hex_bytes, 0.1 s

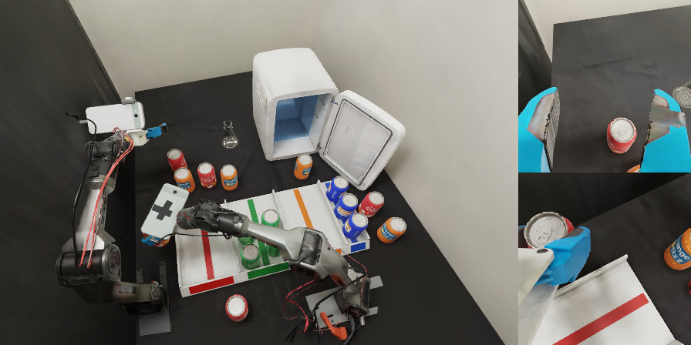R -333 814 320, -72 66 21, 28 1 96, 68. L -370 671 637, -9 57 82, 100 1 9, 74. Camera 971, 1 83 56, 100 -2 0

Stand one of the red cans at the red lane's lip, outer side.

8007EE7F28008008008D08008008008008008002FD
